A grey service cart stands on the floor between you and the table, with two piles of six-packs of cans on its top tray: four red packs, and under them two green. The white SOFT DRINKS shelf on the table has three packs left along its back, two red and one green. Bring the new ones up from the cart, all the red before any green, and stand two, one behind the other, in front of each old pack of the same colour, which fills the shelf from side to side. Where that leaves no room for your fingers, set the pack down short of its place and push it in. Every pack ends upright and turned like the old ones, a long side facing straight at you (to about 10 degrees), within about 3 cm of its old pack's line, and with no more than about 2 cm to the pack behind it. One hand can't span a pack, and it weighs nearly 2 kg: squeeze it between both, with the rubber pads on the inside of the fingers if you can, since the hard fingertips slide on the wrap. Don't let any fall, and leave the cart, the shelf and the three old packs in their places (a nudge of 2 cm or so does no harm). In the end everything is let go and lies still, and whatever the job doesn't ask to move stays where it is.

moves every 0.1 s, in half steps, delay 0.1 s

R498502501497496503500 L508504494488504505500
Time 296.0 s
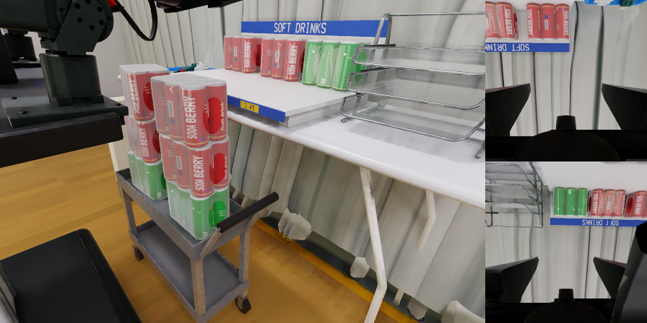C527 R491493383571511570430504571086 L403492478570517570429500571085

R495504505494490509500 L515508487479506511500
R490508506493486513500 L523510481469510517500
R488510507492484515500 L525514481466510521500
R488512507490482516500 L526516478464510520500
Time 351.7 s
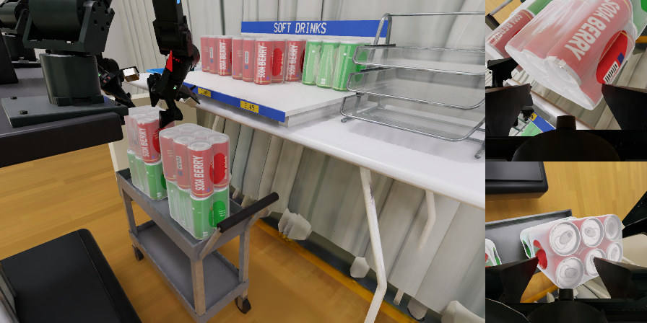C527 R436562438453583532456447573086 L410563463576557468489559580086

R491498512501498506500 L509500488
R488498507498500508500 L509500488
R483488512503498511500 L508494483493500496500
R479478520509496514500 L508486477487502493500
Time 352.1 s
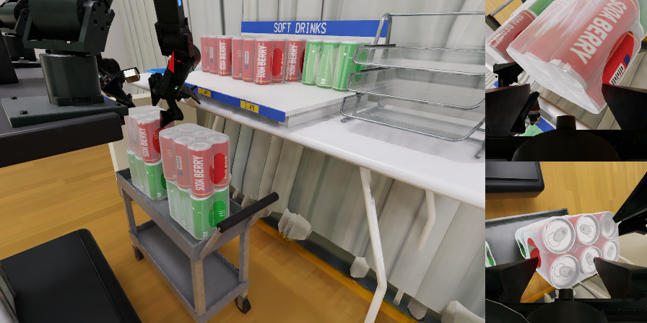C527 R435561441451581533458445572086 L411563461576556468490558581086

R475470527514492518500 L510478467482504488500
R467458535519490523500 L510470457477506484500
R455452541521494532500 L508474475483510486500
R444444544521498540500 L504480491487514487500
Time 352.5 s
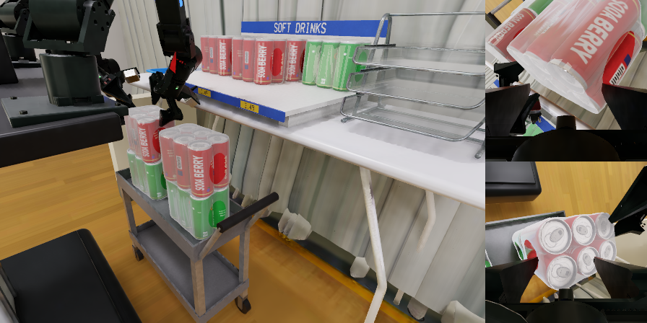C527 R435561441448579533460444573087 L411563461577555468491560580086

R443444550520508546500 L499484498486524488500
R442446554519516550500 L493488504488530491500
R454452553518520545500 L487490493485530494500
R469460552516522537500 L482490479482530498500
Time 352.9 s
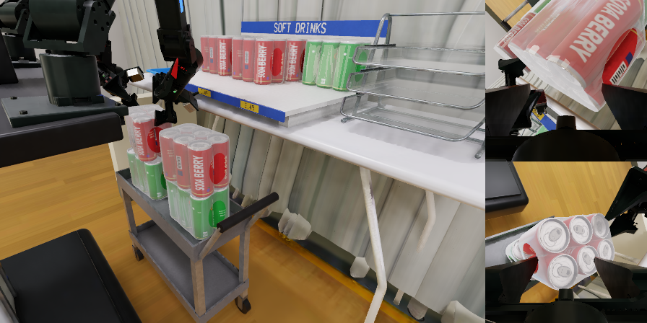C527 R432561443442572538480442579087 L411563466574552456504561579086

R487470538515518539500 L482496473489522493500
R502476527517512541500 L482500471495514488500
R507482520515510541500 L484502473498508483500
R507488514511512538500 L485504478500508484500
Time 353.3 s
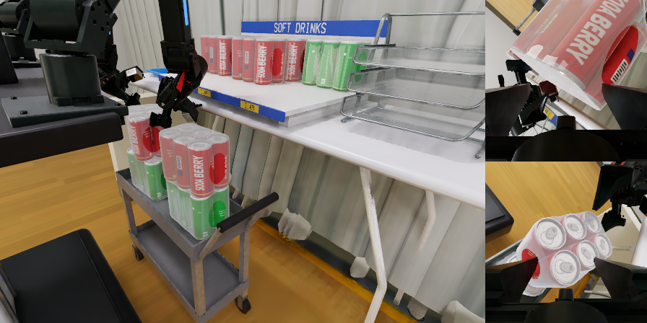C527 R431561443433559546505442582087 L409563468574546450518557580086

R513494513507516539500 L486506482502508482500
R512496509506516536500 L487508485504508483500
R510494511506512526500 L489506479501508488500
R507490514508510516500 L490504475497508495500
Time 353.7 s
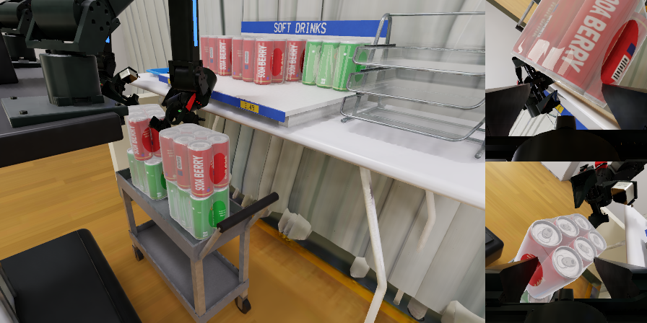C527 R433562443426541553528447580087 L408564468579537451528549582086

R506484524511506505500 L490502465489508502500
R505478532515502496500 L489500454484510508500
R504470536520500495500 L490496448479510511500
R502460542524498495500 L492490440474510512500
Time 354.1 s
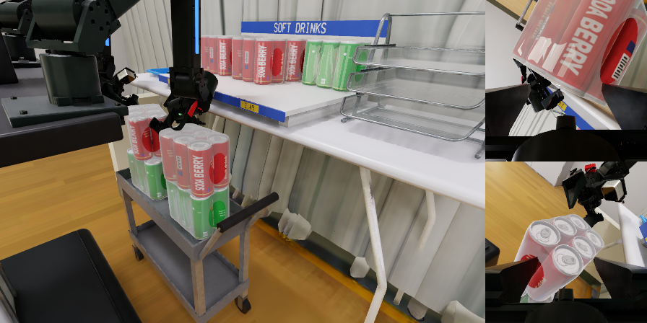C527 R434562443426537556533448579087 L408564468580535451530546583086

R501448548528496494500 L494484439473510510500
R497438553534494496500 L495480435471510509500
R495428554538492497500 L498474432468508507500
R492416558542490498500 L502468431466506506500
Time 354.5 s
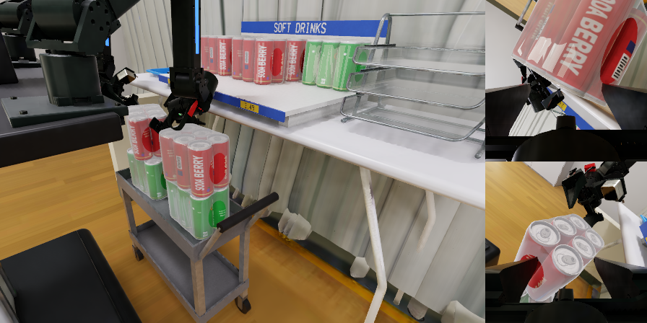C527 R434562443426537556533448579087 L408564468580535452530546584086

R490408559543488500500 L503464429464506504500
R488402559547486501500 L505458427460504503500
R488396557545486501500 L505450427460504503500
R487388552545486501500 L504442425460504503500
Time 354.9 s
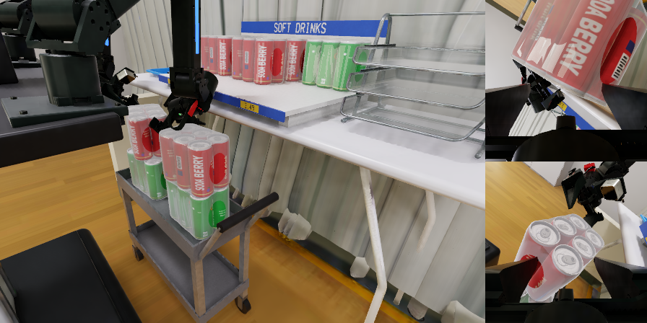C527 R434562444426537556533448579087 L408564468580536452530545584086

R486384550545486501500 L504438423460504505500
R485384546545484501500 L503436420458504504500
R485382546545484501500 L503436420458504504500
R485382544545484501500 L503434418455504506500
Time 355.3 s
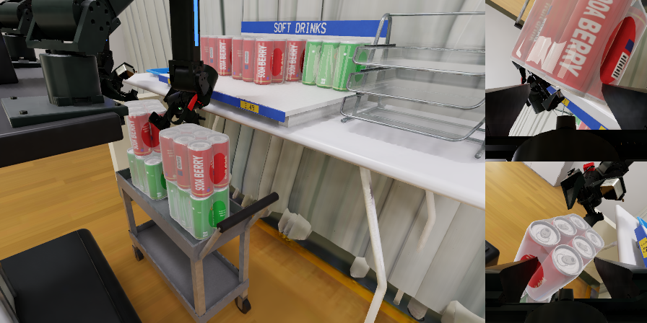C527 R434557443426537556533448579087 L408560468581536453530543585086

R485390546545484501500 L503442420455506506500
R486400548545484501500 L502452422455506506500
R486406548547484501500 L502458422457506506500
R486408548547486501500 L502458422458506504500
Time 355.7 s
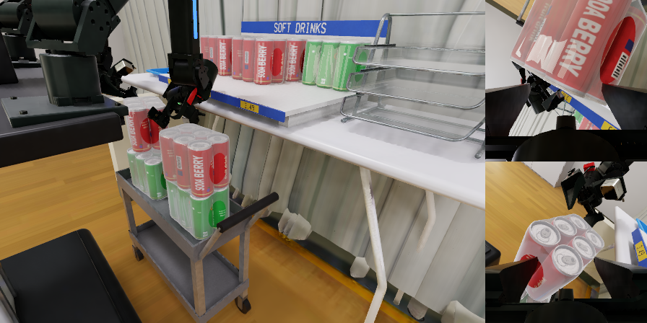C527 R434555443426537555533449579087 L408557468581536453530544585086

R486406548547486501500 L502458424458506504500
R486408548547486501500 L502458424458506504500
R486408550545486501500 L502460424457504506500
R486408550545484501500 L504460425457504506500
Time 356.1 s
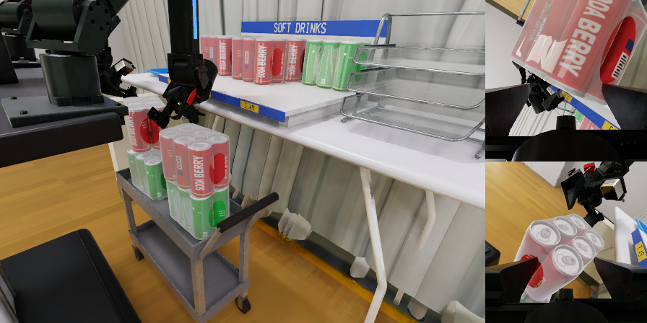C527 R434555443426537556533448579087 L408557467581536453531543585086

R486408550545484501500 L504460425457504506500
R486408550547486501500 L504460425458506504500
R488406551547486503500 L503460427458506504500
R487406552547486501500 L503458427458506504500
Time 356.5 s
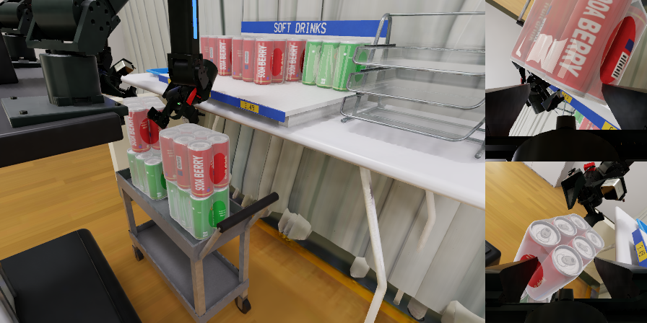C527 R434555443426537555533449579087 L408557467581536453530544585086

R487406552547484501500 L503458427458506504500
R488408551547484501500 L503460427458504504500
R486398548547486501500 L504450425458506504500
R487390546547486501500 L502442422458506504500
R485378544545486501500 L503430420458506504500
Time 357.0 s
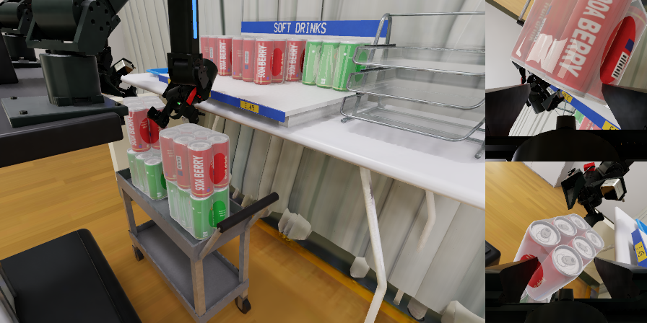C527 R434554442426537556533448579087 L408557467581536453531544585086

R486372542545486501500 L503424420457506506500
R486368540545486501500 L501420418457506506500
R486366540545486501500 L501418418457508506500
R485366537543488500500 L499418418457508506500
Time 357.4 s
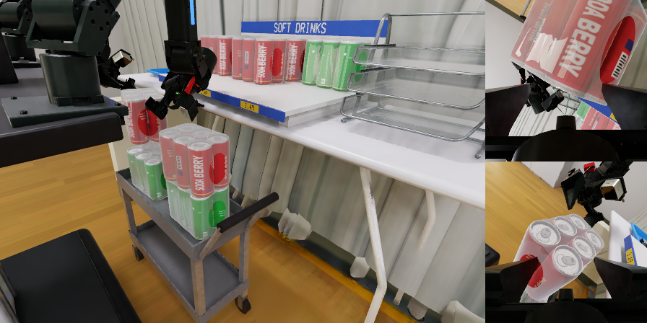C527 R434547442426537556533448579087 L408549466581536453531543585086

R485366537543488500500 L499420419457510508500
R486368540543490500500 L499422419457512508500
R486368540543492500500 L497422421459512509500
R486368540544492498500 L497422421461514509500
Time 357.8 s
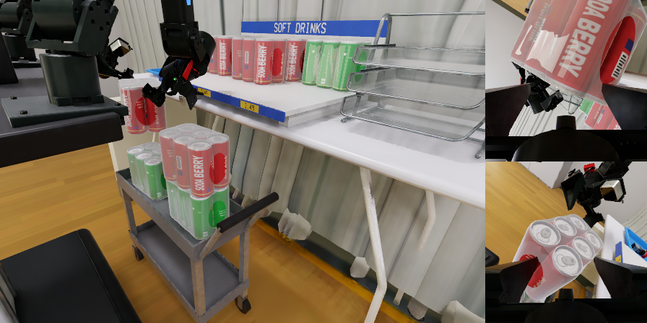C527 R434538440427537557534447578087 L408541465580535452531544584086

R486368540542492498500 L497422421461514509500
R488368542542492498500 L498424423461514509500
R489366545542492498500 L498424425461514509500
R489366545542492498500 L497424429461514509500
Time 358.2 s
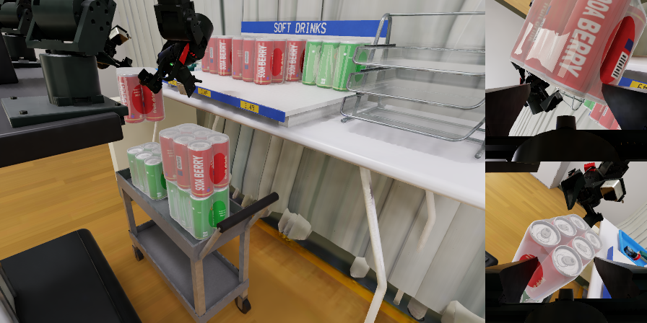C527 R433529440428538558535447577087 L408532465580535451532544584086

R489366547542492498500 L498424432461516509500
R490366549542492498500 L498424434463516509500
R490364549542490498500 L499424438463514509500
R492362551542490498500 L500424442463512509500
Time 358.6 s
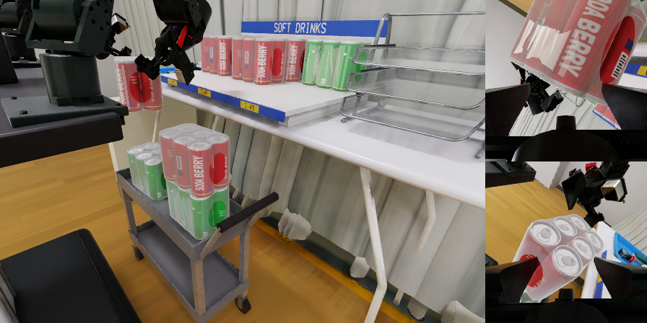C527 R433521440428539558535448578087 L409524466579535449534544583086

R492362551542492498500 L501424445465512510500
R491364553544490498500 L503424447465512508500
R491364553542490498500 L502426449465512508500
R491366553542488498500 L506428452465512508500
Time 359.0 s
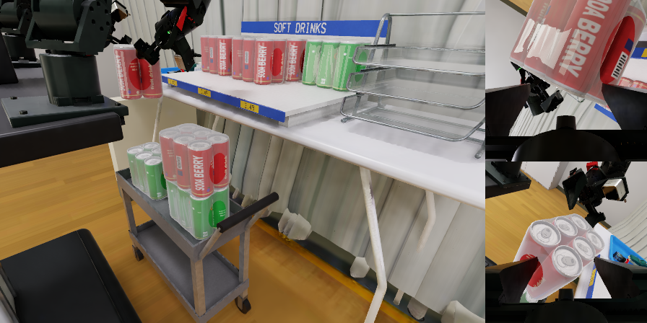C527 R433513442429539558535449578087 L409516468578536449534544583086

R491368553544488498500 L507430454465510508500
R493372554544488498500 L510434459467510508500
R495374554544488498500 L514436460465510508500
R495378552543488500500 L518440461466510506500
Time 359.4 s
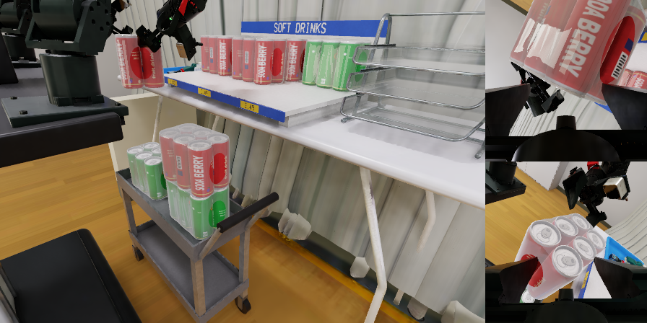C527 R434506445428540557535450579087 L410509471578536449534543583086

R495380552543488500500 L521442464466510506500
R497384553543486500500 L525444465468510505500
R497388553543486500500 L527448465466508504500
R497392553543486502500 L529452466466508504500
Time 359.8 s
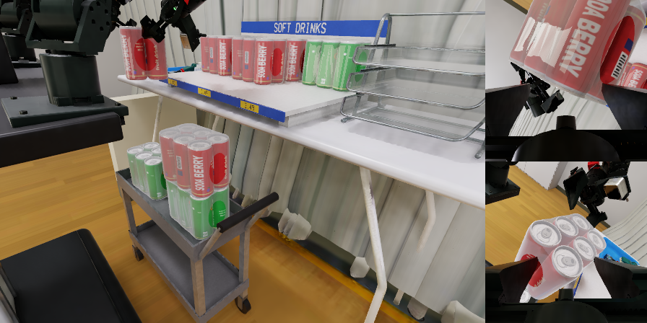C527 R437501449429541557534449579087 L413504475578536449535543583086

R495394552542486504500 L531452466466508504500
R496396550543484502500 L533454467466508504500
R494396550543484502500 L535454467467508502500
R492398550542484504500 L537454468467508502500
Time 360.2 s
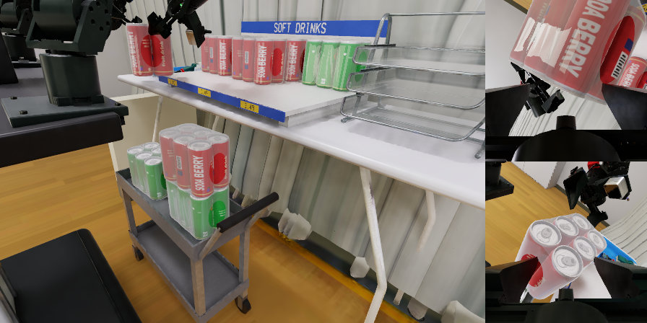C527 R440499453429542557535450579087 L416502479578535448536543583086

R490400549542484504500 L537454468467506502500
R491400547544482505500 L539454468467506502500
R491400547544482505500 L543454467467506500500
R491400547544482505500 L545454468467506500500
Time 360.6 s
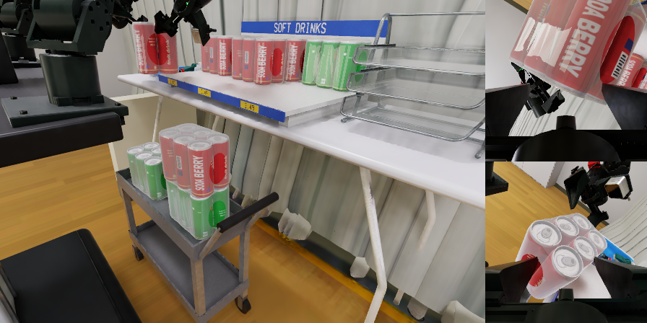C527 R443499458429542557535450579087 L420502484577536448536543583086

R489400547544482507500 L545454468467504498500
R486400548544482507500 L547454468466504498500
R485402546542482506500 L549454469466506498500
R485402546542480504500 L551454469466506498500
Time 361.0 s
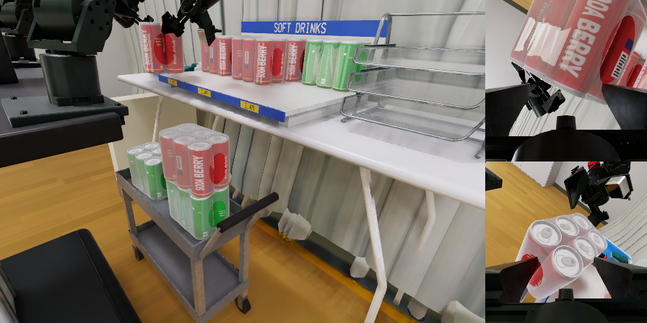C527 R446499462429542557535450579087 L423502488577536447537543583086

R483402545544480505500 L551454467466504496500
R483404545544482507500 L551454467468504496500
R481404545544482507500 L554454466468504496500
R480404547544480507500 L554456466466504496500
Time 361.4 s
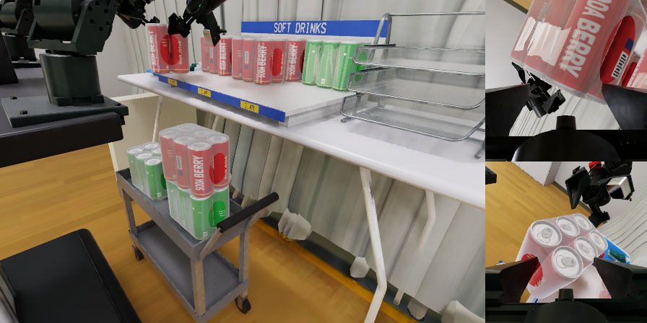C527 R449499466430542558535450579087 L427502493576536446538543582086

R478406546543480508500 L556458466466506496500
R477410544544480507500 L556460464466506496500
R477410544544482507500 L557462460468506496500
R474410541544482507500 L554464457468506496500
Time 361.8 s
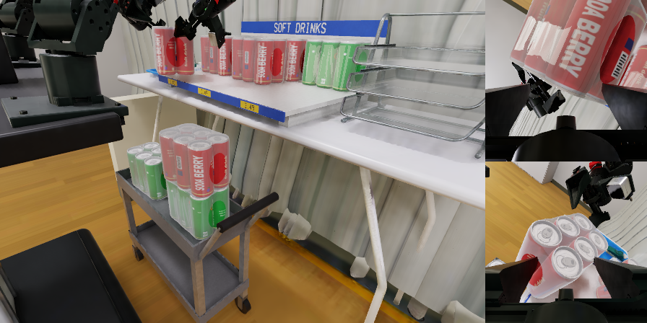C527 R453501470431543558536450579087 L430504497576536445539543581086

R472412540544482507500 L550466455468506496500
R470412538544482507500 L547468452468506496500
R468412538546482505500 L545468449468506496500
R469412536544482505500 L542468446469508499500
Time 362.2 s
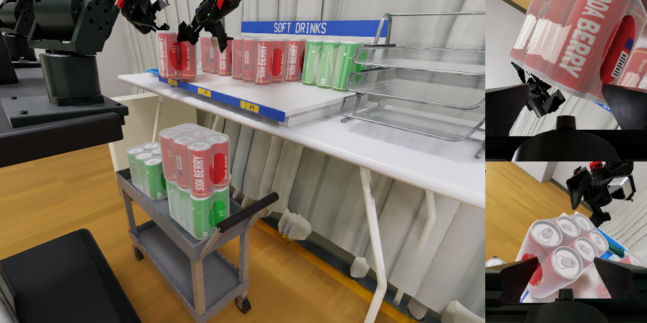C527 R454504472431543558536451579087 L432507499575535444540544581086

R471412534544484505500 L539466448469508499500
R474414533542486504500 L536466447471506499500
R475416533541486502500 L531466448473506500500
R479420534539488501500 L530468452473506500500
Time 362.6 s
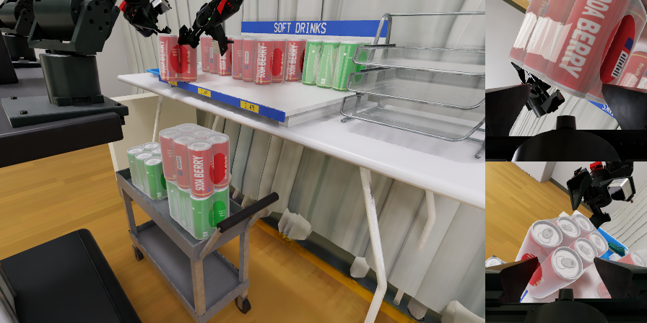C527 R454506473431542559537451579087 L433509500574535443540544580086

R481426535539488501500 L527470455475506502500
R486434534535492500500 L524476459477506503500
R490440533533494500500 L522480460478506505500
R490442533532494497500 L520480460478506505500
